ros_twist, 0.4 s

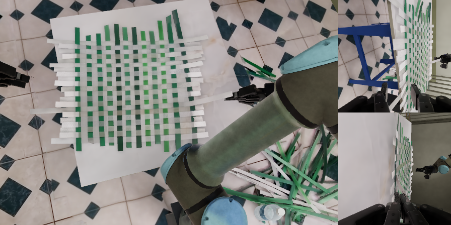R 353 -433 53, 30 91 -30, 7 30 95, 3. L 558 189 54, -26 -83 -50, -15 -48 86, 40. Camera 73 -1 981, 28 -22 -93, -29 -95 14

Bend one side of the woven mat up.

right_twist: {linear: {x: -0.033, y: 0.109, z: 0.000}, angular: {x: 0.00, y: 0.00, z: -0.17}}
right_gripper: {position: 0.002}
left_twist: {linear: {x: 0.000, y: 0.000, z: 0.000}, angular: {x: 0.00, y: 0.00, z: 0.00}}
left_gripper: {position: 0.040}
